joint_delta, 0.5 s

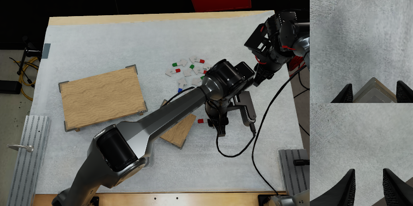R joints 3 101 -82 70 2 -63, 389 -267 123, 11 -5 -99, 77 -62 12, 29. L joints -54 125 -113 83 8 22, 253 -116 88, -11 -12 -99, -99 -7 12, 44. Camera 18 48 837, 36 2 -93, -1 -100 -2

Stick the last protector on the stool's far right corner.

R500500500500500500501 L584456558459566348456
